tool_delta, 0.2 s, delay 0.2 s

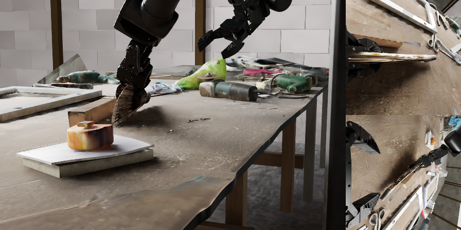R 117 68 1699, -67 57 -48, -67 -17 72, 101. L -127 198 1466, -20 74 64, 92 37 -14, 19. Camera 243, 0 16 99, 100 0 0

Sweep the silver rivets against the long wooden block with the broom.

R500500500500500500499 L496488503499500502481
